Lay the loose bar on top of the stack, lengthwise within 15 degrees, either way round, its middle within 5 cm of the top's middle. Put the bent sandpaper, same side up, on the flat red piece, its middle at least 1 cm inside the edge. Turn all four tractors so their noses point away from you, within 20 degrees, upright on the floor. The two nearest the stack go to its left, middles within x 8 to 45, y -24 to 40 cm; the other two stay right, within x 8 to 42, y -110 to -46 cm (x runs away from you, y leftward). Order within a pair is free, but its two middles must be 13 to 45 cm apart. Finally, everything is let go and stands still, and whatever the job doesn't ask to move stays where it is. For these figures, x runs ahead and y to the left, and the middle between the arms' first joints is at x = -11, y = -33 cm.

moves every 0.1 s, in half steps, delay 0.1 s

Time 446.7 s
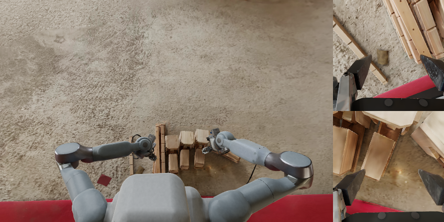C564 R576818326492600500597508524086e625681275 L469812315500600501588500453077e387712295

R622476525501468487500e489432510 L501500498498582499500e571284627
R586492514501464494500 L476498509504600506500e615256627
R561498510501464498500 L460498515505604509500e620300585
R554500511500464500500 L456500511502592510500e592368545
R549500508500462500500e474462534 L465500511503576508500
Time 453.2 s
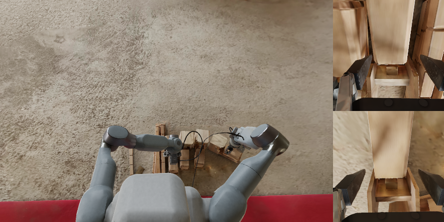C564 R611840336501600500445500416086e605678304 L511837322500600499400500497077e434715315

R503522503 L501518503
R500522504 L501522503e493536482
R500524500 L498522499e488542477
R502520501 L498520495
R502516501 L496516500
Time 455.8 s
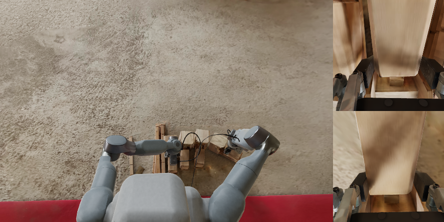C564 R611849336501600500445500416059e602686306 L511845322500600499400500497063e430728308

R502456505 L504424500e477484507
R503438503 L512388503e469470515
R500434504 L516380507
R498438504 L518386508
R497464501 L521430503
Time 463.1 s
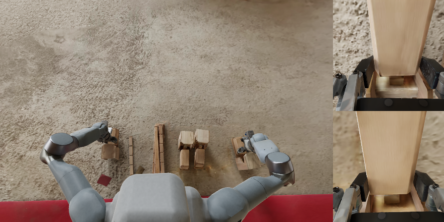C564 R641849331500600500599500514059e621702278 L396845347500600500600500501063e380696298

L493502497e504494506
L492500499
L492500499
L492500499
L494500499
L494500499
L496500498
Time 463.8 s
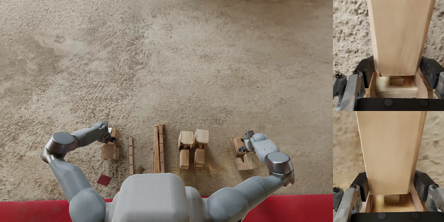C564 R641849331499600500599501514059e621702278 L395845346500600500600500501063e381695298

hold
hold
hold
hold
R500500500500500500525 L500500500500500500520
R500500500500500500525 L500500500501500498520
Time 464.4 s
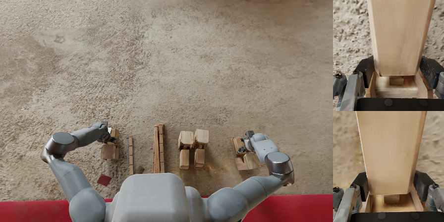C564 R641849331499600500599501513061e621702278 L395845346500600500600500501064e381695299

R498500499500500500521 L500500500501500498517
R496500498500500500507 L502504496500500500506e511490514
R496476498 L502482495e502472510
R498452499e518454488 L500456496502500501500
R497438501502486501500e520444485 L501442498
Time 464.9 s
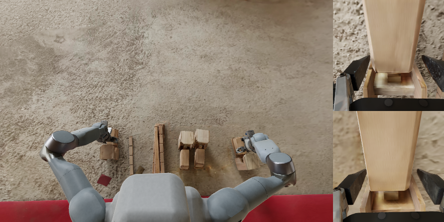C564 R642844332500600500599500513082e622698276 L394841347500600501600500501082e380691298

R489436500500474500500 L509442495503498499500
R481438498499466502500 L511442494
R473438501499462502500 L513442490503500499500
R469440502502462501500 L516444489e487446485
R464442502501462503500 L519444487503498499500e490448487
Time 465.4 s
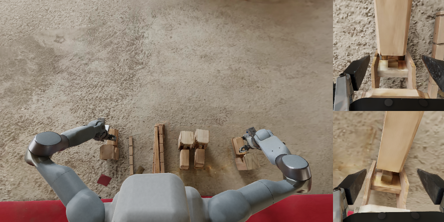C564 R639828332500600500591500542082e627687270 L396826345500600503600500502082e374680293

R454448500499460502500 L518446484
R451452502502462501500 L522448479503498499500
R441458500501462503500 L530452476
R439462499499460502500 L536456472503498497500
R435468500499460502500 L540464468
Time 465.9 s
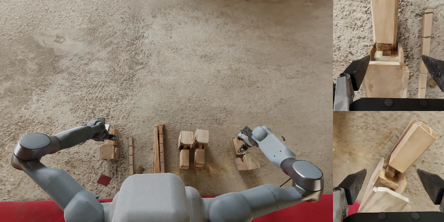C564 R630817332500600500573500569082e629681264 L401813342499600506600501503082e371671289

R435472500501460503500 L545470463e501468494
R434478497501460503500 L548480460501498498500e504474500
R431480498499462502500 L546486459
R429484497499462502500 L549498454500498500500
R428488499500460500500 L550502456503498499500
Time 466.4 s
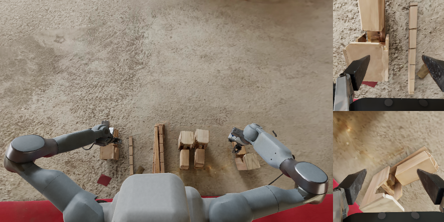C564 R614810332499600500544501590082e630678263 L412807334499600509600501505082e370666286

R430492495500460500500 L552510455
R430494495499460502500 L551518455501498498500
R430496495499460502500 L547526457
R432498496500460500500 L545532457
R431500494500460500500 L538542462500498500500e511540520
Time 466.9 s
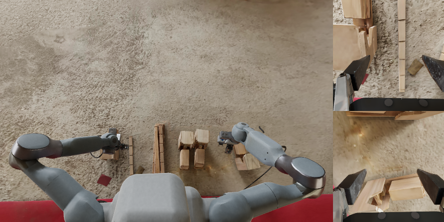C564 R597809333500600500510500600082e628677268 L423810326499599511600501506082e372669289

R431500494499460502500 L532548466e510548517
R431502494497460501500 L527554468501498498500
R433502494498460499500 L519554476
R437504494500460500500 L511550481500496500500
R444506493500460500500 L507544488
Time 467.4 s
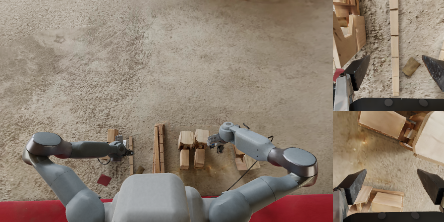C564 R578809333500600500470500595082e624676278 L431823320498599514600501507082e375680295

R452506494500460500500 L504538491502498501500
R459508495497460501500e488510523 L501534492
R467508494498460499500e490512518 L501528492501498498500
R471508496500462500500 L500526496e499524497
R475506493499462502500 L498522495502496501500e499522497
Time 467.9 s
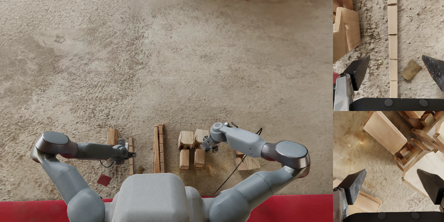C564 R569810333500600500438501578082e620676285 L432830319499599516600500508082e378686297

R481508494500460500500 L497520492
R485508495500460500500 L499516493502498501500
R485506495498462499500 L499514497
R490506498500462500500 L500514496503498499500
R491506500500462500500e498506505 L499514497
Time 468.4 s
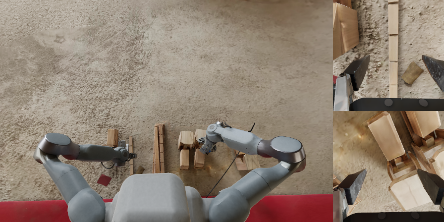C564 R564811333500600500414500551082e618676289 L432833319498598518600500510082e378689297

R493508497498462499500 L498514495502498501500
R491510496499462502500 L497514497
R495510498500462500500 L498514495502498501500
R498512495498462499500 L497514497
R496506498500478500500 L498510495
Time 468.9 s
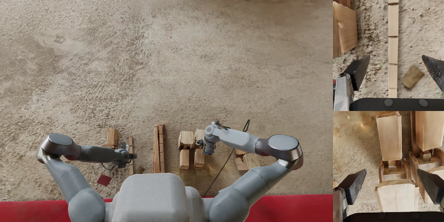C564 R562814332500600499402501517082e616676291 L432836319497598520599501511082e379691297

L497504497
L499502497
L499502497
L499502497
L499502497
L498502495
hold
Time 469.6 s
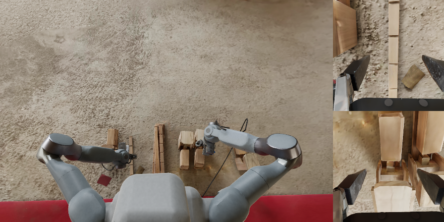C564 R562814332501600499401501515082e616676292 L432837318497598520599501511082e379692298

hold
hold
hold
R502524505500500500495 L501516498501500498473
R504548511500500500495 L501530498501500498473
R508566506 L497542497499500502481
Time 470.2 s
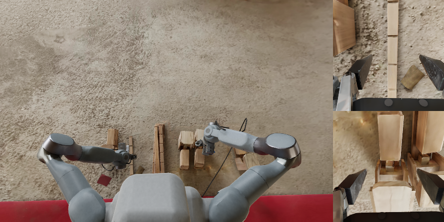C564 R562818333500600500401500515079e614678294 L432839318498598520599499511060e380694298

R508570501 L498544499499500502495
R505570498 L498544499
R505570498 L496544500e507538494
R505564498e484548511 L496540500e505536493
R505554498e489544506 L497534501
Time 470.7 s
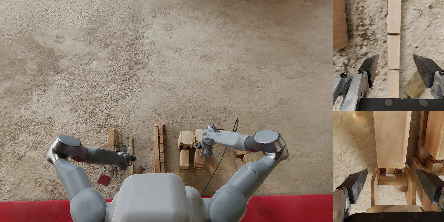C564 R563835334501600500401501515078e609686300 L432850318498598520599500511056e383701299

R502544501 L499528502
R499524502 L499516502
R501520503 L497512501
R501522503 L499514502
R502522501 L500514500
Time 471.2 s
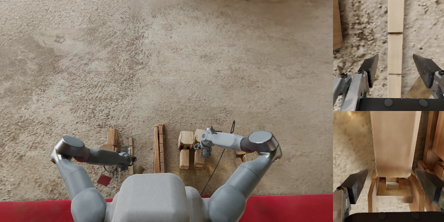C564 R563842334501600500401501515078e607693301 L432855318498598520599500511056e385705299

R502518501 L498512499
R500516500 L497510501
R499516502 L499510502
R499516502 L499510502
R499514502 L500510500
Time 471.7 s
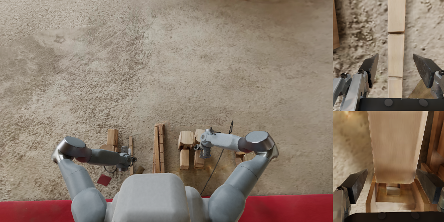C564 R563846334501600499401501515078e605695302 L432857318498598520599500511056e386707299

R500508500 L500506500
hold
hold
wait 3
R500500500500498500460 L497500501500500500460
R500500500500498500460 L497500501500502500460
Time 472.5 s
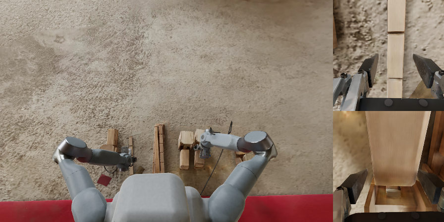C564 R563847334501600500401501515073e604696302 L432858318498598520599500511050e386708299

R503500499500500500460 L500500500500502500460
R510502498499500497460 L500498500500500500474
R510500498499500497460 L498498499500500500476
R507500499498500499460 L500498500500500500476
R507496499 L500488500500500500476
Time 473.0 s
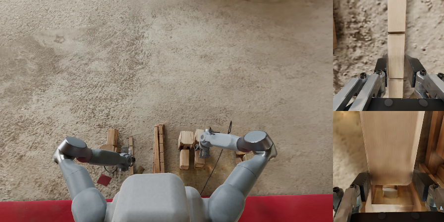C564 R562847334500600499401500514059e605695302 L432858318498598520599500511025e386707299

R504490500 L500478500
R500474500 L500456500
R490460502 L500438500
R483456508 L504432502
R483458508 L506436501e466466478
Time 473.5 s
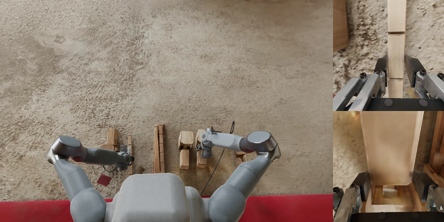C564 R565843333502600498401502515059e606693301 L431848318497598520599500511025e382701298

R484474506 L505464498e478484481
R483488508 L506488501
R484494506 L506498501
R487494505 L504498502
R486494507 L504498502
R486494507 L504498502
R489494506
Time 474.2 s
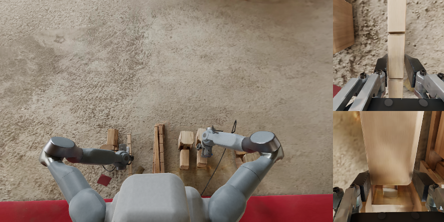C564 R565839333501600499401502515059e608691300 L432842317498598520599500511025e379698296

R492496503
R495498502
hold
hold
hold
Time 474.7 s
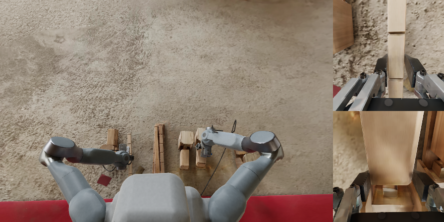C564 R563838334501600499401501514059e608690299 L432842318498598520599500511025e379697296

hold
R525496493 L505474502
R550492485 L510448502
R571500479501516498490 L526438509501502498490
R570508476501530498490 L539442511501504498490
R555516478498536499490 L553452514
R547522482498540499490 L561460516e514504513
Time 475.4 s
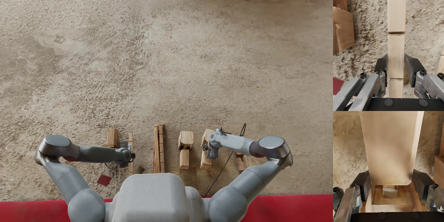C564 R577839330500600499405500532059e615689292 L439829320498598520600500510025e379692297

R527514492501556498490e518524469 L565468520500504500490e519514517
R513506495501570498490e518526469 L567476516
R499502497499584502490 L569482517
R497502497499596502490 L565484520501502498490
R503504497500602500490 L566488523
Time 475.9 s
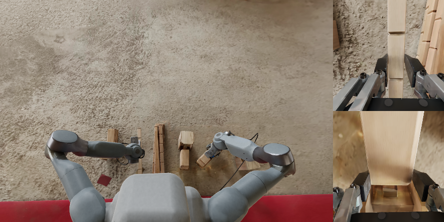C564 R580840330499600499449500586059e619694285 L456822324499598520600500507025e386694303

R504502495498602499490 L565492522502502501490
R502502496498600499490e513536460 L566496523e543530521
R503502499501600498490e512540457 L566496523500502500490e540534518
R502504496500602500490 L567498521
R501502494500600500490 L568500523
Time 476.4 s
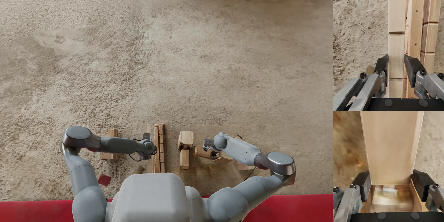C564 R581840329499600500542501591059e621699279 L473820329499598520600500505025e398700310

R502502496500600500490 L566504523500502500490
R513498499498612495490e493468532 L564508524
R521498496498582495490e494478519 L535506515e522530501
R518500488495574496490 L526518511e514536493
R510502491497558497490 L527528508500500500490
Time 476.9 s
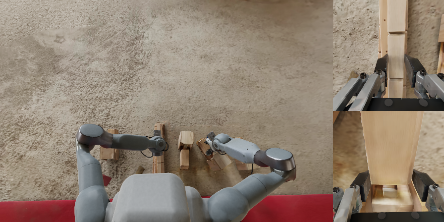C564 R581840329498600501588501547059e620696282 L486821333499598521600500504025e409704313

R501502498500544500490 L534526508
R500502496500522500490e495490511 L516516507
R505512493498512499490e491488520 L507518505
R509518495498510499490 L503524503e502526490
R512520497501512498490 L504524502e500530489
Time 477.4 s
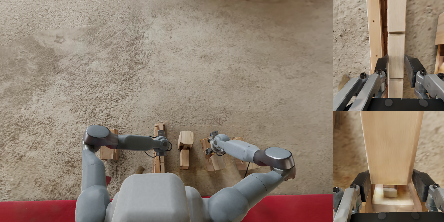C564 R581842328499600501598501518059e619696283 L491827335499598521600500503025e413710313

R514518493499510497490 L503522499
R508516491498508499490e491496516 L501518503500500500490
R504514495500508500490e490494518 L502516501
R509514495500508500490 L500516500
R511514496498508499490 L501518498
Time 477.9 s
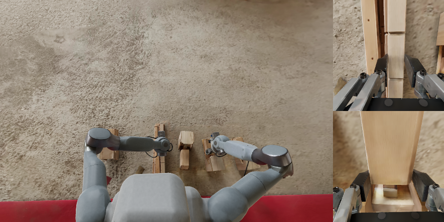C564 R583845328499600501600501510059e618697286 L492831335499598521600500503025e414714312

R507510494 L500512500e497516492
R502504495 L498506499e495514491
R502502496
R502502495
R502502495
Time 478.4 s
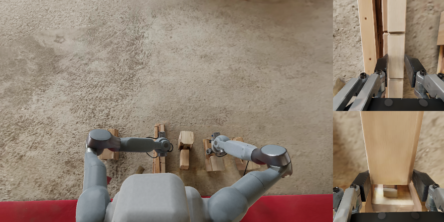C564 R584847327499600500600500508059e617697286 L492832335499598521600500503025e415716311

R502502496
R502502496
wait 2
R501502498500500500527 L499500502500502500540
R501500498500500500527 L499500502500502500540
R501500498500500500523 L500500500500500500540
R501500498500500500508 L500500500500500500533
R498474499e504474502 L494482493498494499520
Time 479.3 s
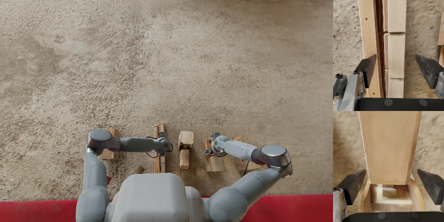C564 R584847327499600500600501507084e618696286 L492832335499598521600500503067e414716311

R496446498e514458493 L486466487498488499510
R489432504502484501500 L477464479499486497500e462504483
R482432501500470500500 L471472467499486497500e457506479
R471434501499464502500 L467484457498484499500
R464436502501460503500 L468486458498486499500
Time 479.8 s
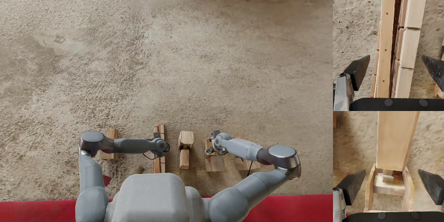C564 R582831327500600500597500525085e620687284 L484826330497598520599500517082e405715307

R458440501502460501500e497454512 L466490459496486498500
R452444499500462500500e485446528 L461494459496486498500
R447450501500458500500 L462496457498486499500
R445456502500458500500 L462496457498486499500
R439464499500460500500e459448554 L463498455498486499500
